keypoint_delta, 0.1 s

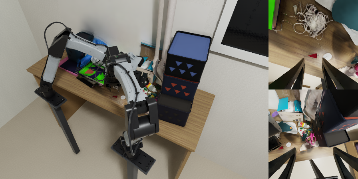R 26 629 657, 51 72 47, 81 -22 -54, 89. L -111 822 775, 1 100 0, 100 -1 1, 42. Camera 869, 0 73 69, 100 -1 0

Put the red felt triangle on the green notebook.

R500500500504499498496501503 L503521494502501497493500501
